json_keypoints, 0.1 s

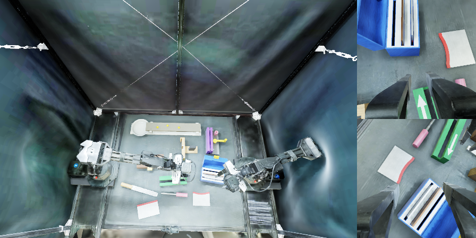R -85 -229 248, -23 63 -75, 83 52 18, 54. L -28 -71 165, -8 -71 -70, -99 11 1, 18. Camera -218 -1 1239, 44 -1 -90, 2 -100 2
{"right": {"points": [-56.7, -304.3, 337.2, -115.4, -248.6, 241.2, -53.9, -210.0, 254.4]}, "left": {"points": [-17.8, 14.6, 248.3, -46.4, -68.6, 164.6, -8.8, -72.7, 164.4]}}

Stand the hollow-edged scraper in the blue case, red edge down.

{"right": {"points": [-61.8, -290.1, 333.0, -118.0, -240.7, 232.0, -58.9, -197.8, 247.8]}, "left": {"points": [-15.8, 44.1, 265.7, -44.0, -40.8, 183.5, -6.0, -44.6, 183.3]}}
